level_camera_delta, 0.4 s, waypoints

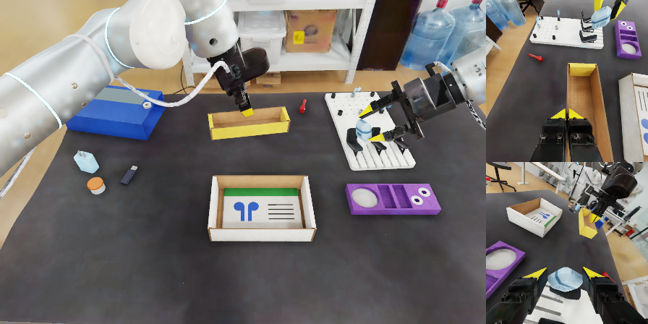R 284 488 540, -75 66 10, -24 -41 88, 55. L 5 487 598, 32 94 5, 16 0 -99, 2. Camera 595, -1 75 67, 100 1 0

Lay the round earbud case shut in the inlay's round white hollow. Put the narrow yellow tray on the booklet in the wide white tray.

R494492446528469462487 L515497347500514504498
